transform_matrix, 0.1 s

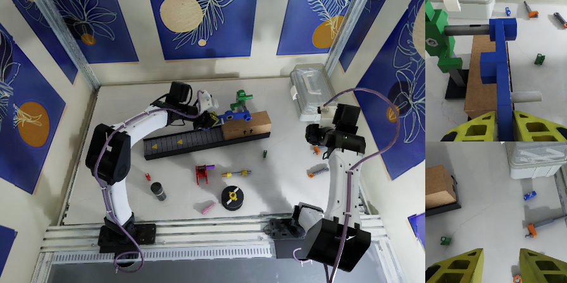R 272 -369 225, 67 -4 -74, -8 -100 -2, 27. L 387 -29 173, 14 -84 -53, -99 -17 0, 10. Camera -196 -23 941, 53 1 -85, -3 -100 -3
right matrix: 0.736 -0.083 0.672 0.272 -0.073 -0.996 -0.043 -0.369 0.673 -0.018 -0.740 0.225; gripper: 0.027
left matrix: 0.092 -0.985 0.145 0.387 -0.519 -0.171 -0.838 -0.029 0.850 0.002 -0.527 0.173; gripper: 0.010

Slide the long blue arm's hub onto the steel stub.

right matrix: 0.737 -0.083 0.671 0.272 -0.073 -0.996 -0.043 -0.369 0.672 -0.018 -0.741 0.225
left matrix: 0.088 -0.985 0.146 0.393 -0.518 -0.171 -0.838 -0.028 0.851 -0.001 -0.525 0.174; gripper: 0.000
